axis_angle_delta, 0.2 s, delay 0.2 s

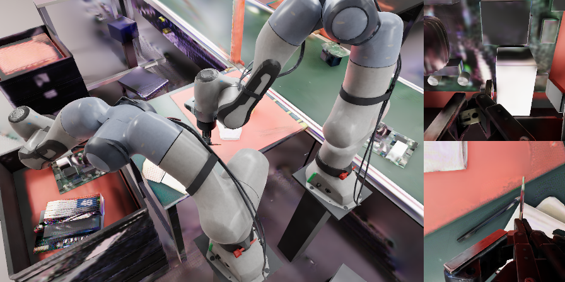R 361 83 71, 3 0 -100, -86 52 -3, 4. L 708 611 -25, 21 -4 -98, 3 100 -3, 66. Camera -248 475 940, 53 -37 -76, -56 -83 0

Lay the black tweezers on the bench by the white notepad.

right position: 2.4 6.0 -2.6; rotation: 0.05 0.90 -0.42 2.0; gripper: 0.0
left position: -2.2 -1.3 6.3; rotation: -0.20 0.92 -0.32 1.4; gripper: 6.6
